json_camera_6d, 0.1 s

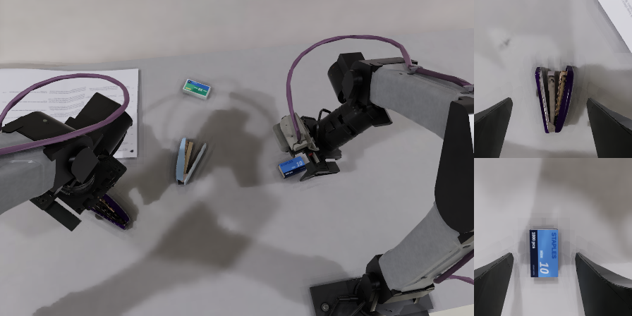R 115 10 759, -67 51 55, -39 -86 32, 64. L -254 70 679, -36 20 91, 57 -73 39, 78. Camera 715, 8 -40 -91
{"right": {"position": [0.115, 0.010, 0.759], "rotation": [-0.634, -0.002, -0.773, -0.392, -0.861, 0.324], "gripper": 0.064}, "left": {"position": [-0.254, 0.070, 0.679], "rotation": [-0.740, -0.655, -0.152, 0.566, -0.729, 0.386], "gripper": 0.078}}

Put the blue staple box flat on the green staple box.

{"right": {"position": [0.114, 0.018, 0.771], "rotation": [-0.636, -0.033, -0.771, -0.387, -0.851, 0.356], "gripper": 0.063}, "left": {"position": [-0.254, 0.070, 0.679], "rotation": [-0.741, -0.655, -0.150, 0.566, -0.728, 0.386], "gripper": 0.078}}
